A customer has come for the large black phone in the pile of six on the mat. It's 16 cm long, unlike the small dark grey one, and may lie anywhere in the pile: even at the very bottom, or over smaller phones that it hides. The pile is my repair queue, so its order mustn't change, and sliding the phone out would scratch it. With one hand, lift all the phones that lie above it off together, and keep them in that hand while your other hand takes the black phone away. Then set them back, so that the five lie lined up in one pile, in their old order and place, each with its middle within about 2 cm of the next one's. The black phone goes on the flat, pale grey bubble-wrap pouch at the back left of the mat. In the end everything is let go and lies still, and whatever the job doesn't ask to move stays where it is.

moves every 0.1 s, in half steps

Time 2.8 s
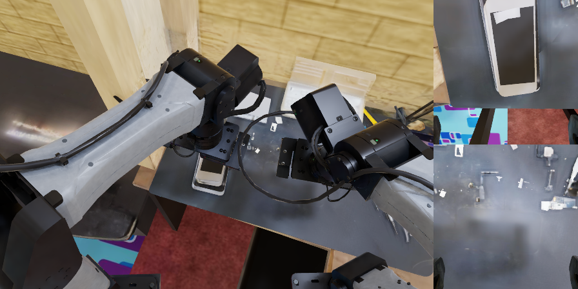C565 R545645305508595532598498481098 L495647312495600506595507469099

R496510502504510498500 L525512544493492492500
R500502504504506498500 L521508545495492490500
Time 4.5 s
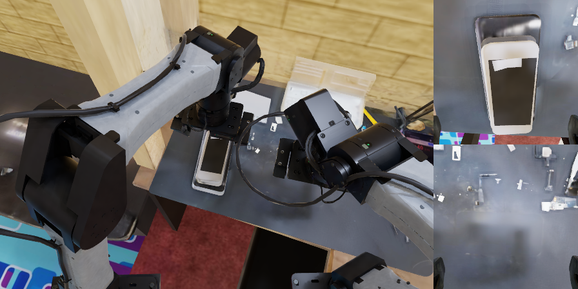C565 R545646305510594534597498478098 L499653324497600498597502477099

L504496506
hold
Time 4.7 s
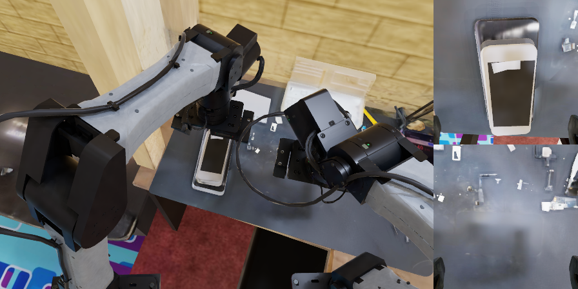C565 R545646305510594534597498478098 L499653324498600498597501477099

hold
hold
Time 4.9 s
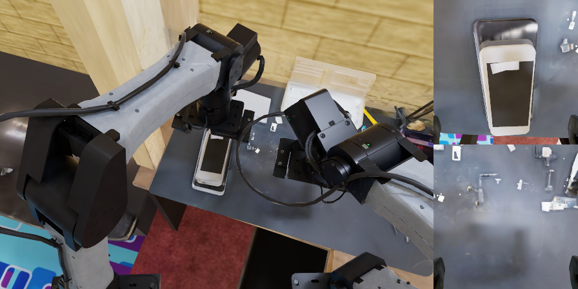C565 R545646305510594534597498478098 L500653324498600498597501477099

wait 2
L499530490500500502487
L501554484500500502487
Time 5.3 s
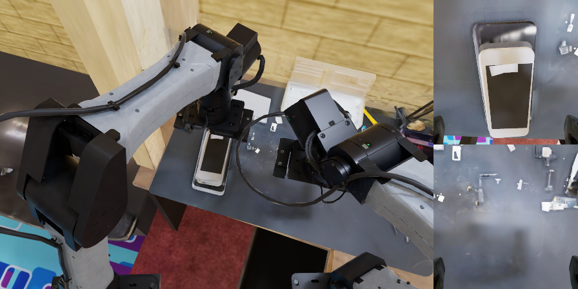C565 R545646305510594534597498478098 L500654325499600499597501477090

L494562474498500504493
L490562469494498504500
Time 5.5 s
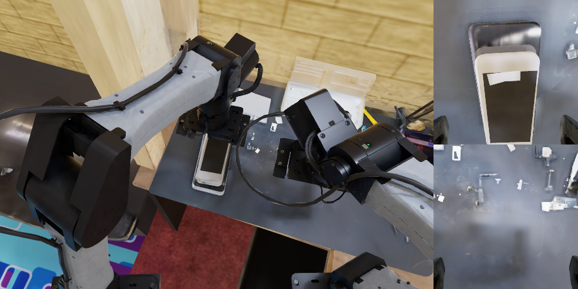C565 R545646305510594534597498478098 L500659324499600499597501477086

L494554472
L496548474
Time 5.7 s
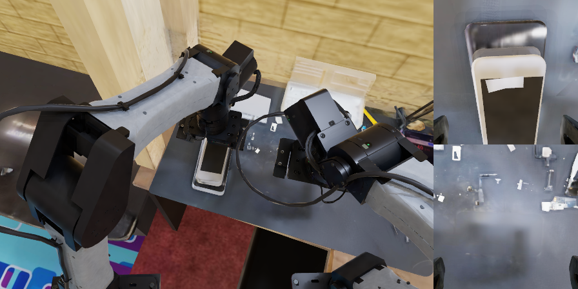C565 R545646305510594534597498478098 L499662324499600499598500478086

L496544474
L496540474496500504500
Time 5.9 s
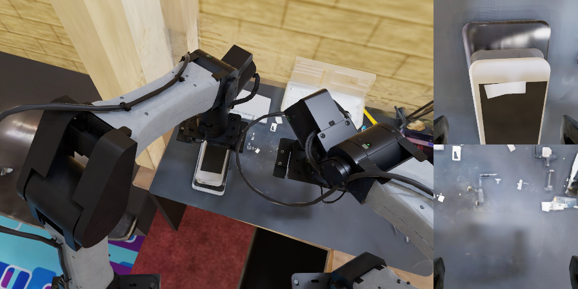C565 R545646305510594534597498478098 L499664324500600500598500478086

L496538472496502504500
L496536474494502504500
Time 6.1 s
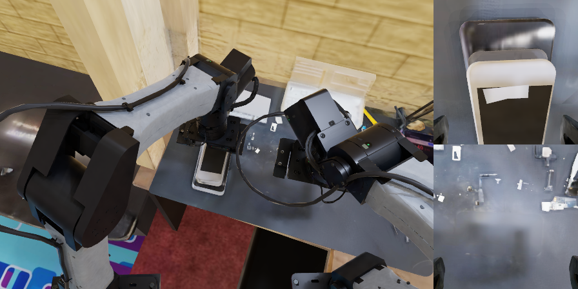C565 R545646305510594534597498478098 L499666323500600500598500478086

L498534476494502504500
L498534476496502504500
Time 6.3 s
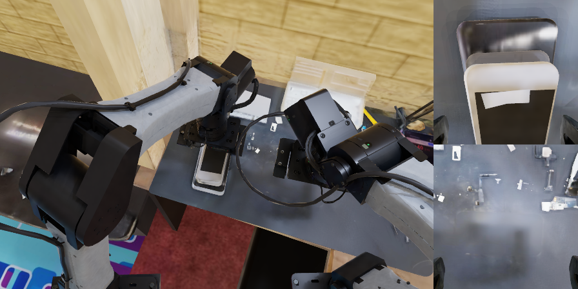C565 R545646305510594534597498478098 L499668323500600500598500478086

L498532476496502504500
L496530474494502506500
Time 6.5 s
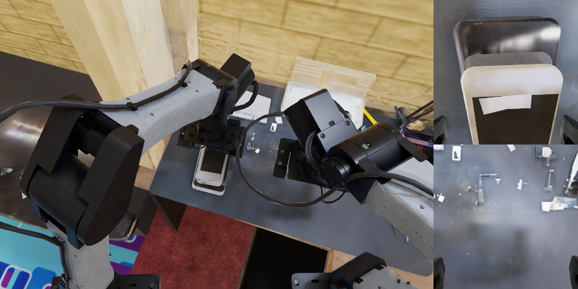C565 R545646305510594534597498478098 L499669323500600500598500478086

L498524476494502504500
L499522478496502504500
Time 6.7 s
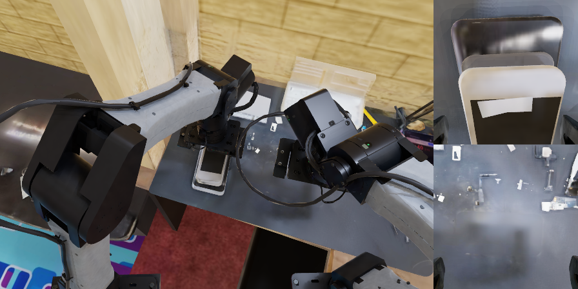C565 R545646305510594534597498478098 L499670323499600499598501478086

L499518478
L496518476496502504500
